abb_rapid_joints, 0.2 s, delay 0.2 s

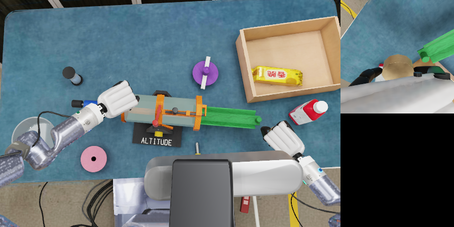R joints 32 -42 -23 -114 -96 72 -44, 303 -351 173, 19 -15 -97, 66 75 2, 54, tips -32 68 151, -33 135 148, -39 82 102, -49 85 83, -67 89 77. L joints -64 -47 -6 -108 84 30 24, 416 144 225, 1 0 -100, 40 -92 0, 22, tips 38 82 140, 43 120 138, 48 81 97, 58 84 76, 74 85 68. Camera 220 1 1124, 17 0 -99, -3 -100 0
T_ROB_R: MoveAbsJ [32.2,-42.1,-22.5,-114.1,-95.6,71.5,-43.7], vmax, fine, tool0;
T_ROB_R: g_MoveTo 54.1;
T_ROB_R: Set_thumb [-31.9,68.3,151.1];
T_ROB_R: Set_index [-33.3,134.6,148.2];
T_ROB_R: Set_middle [-38.5,81.5,102.5];
T_ROB_R: Set_ring [-49.4,84.8,83.4];
T_ROB_R: Set_little [-66.6,88.8,77.5];
T_ROB_L: MoveAbsJ [-64.3,-46.9,-6.1,-108.4,84.3,29.9,23.8], vmax, fine, tool0;
T_ROB_L: g_MoveTo 21.9;
T_ROB_L: Set_thumb [37.7,81.9,140.2];
T_ROB_L: Set_index [43.2,119.8,137.6];
T_ROB_L: Set_middle [48.0,81.4,96.6];
T_ROB_L: Set_ring [57.9,83.7,75.9];
T_ROB_L: Set_little [74.2,85.2,68.4];

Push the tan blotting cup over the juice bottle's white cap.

T_ROB_R: MoveAbsJ [39.9,-30.9,-22.3,-104.2,-92.9,65.4,-20.4], vmax, fine, tool0;
T_ROB_R: g_MoveTo 40.0;
T_ROB_R: Set_thumb [-31.9,67.7,151.3];
T_ROB_R: Set_index [-33.3,134.9,148.2];
T_ROB_L: g_MoveTo 9.3;
T_ROB_L: Set_thumb [37.8,81.8,140.3];
T_ROB_L: Set_index [43.2,119.5,137.5];
